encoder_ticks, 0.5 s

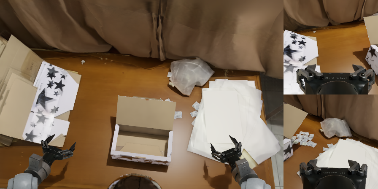R joints -116 62 67 132 15 -29 -35, 345 -344 161, 79 22 -57, 39 -90 18, 87. L joints 128 -71 -74 -136 -27 30 30, 305 345 159, 79 -21 -57, -27 -96 -2, 102. Camera 8 -13 1321, 42 3 -91, 7 -100 0
724,2755,2807,3553,2215,1717,1655,87,3509,1235,1207,504,1740,2384,2395,102

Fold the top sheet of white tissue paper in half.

956,2445,2599,3410,2103,1694,1657,50,3509,1235,1207,504,1740,2384,2395,102
